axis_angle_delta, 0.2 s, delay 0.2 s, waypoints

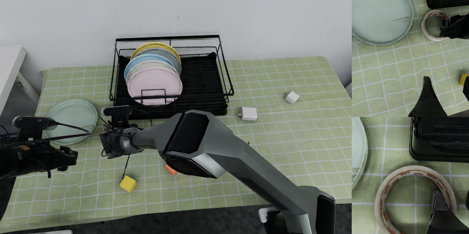R 349 95 16, 57 1 -82, 2 -100 0, 30. L 214 228 163, 40 -21 -89, -24 -96 12, 43. Camera -30 -23 702, 52 -6 -85, -10 -99 1

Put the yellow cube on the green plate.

right position: 0.0 0.2 0.0; rotation: 0.97 -0.10 -0.23 0.9; gripper: 2.6
left position: 0.0 0.0 0.0; rotation: -0.43 -0.65 -0.62 0.4; gripper: 4.3
